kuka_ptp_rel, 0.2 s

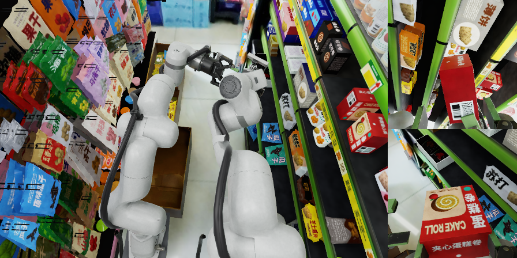R joints -17 -38 19 -138 -20 142 45, 512 -231 -129, 64 -37 -67, -50 -87 0, 72. L joints -13 39 3 -66 -83 72 -8, 586 -176 -164, -49 -87 -6, 36 -27 89, 72. Camera -170 -12 615, 52 1 -85, 4 -100 1

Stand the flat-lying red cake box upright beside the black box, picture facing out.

R: PTP_REL {A1 -0.01, A2 -0.15, A3 -0.03, A4 -0.07, A5 0.04, A6 0.14, A7 0.02}
R: GRIP(31.4)
L: PTP_REL {A1 0.10, A2 0.90, A3 -0.56, A4 0.86, A5 -1.00, A6 0.21, A7 -0.95}
L: GRIP(72.3)
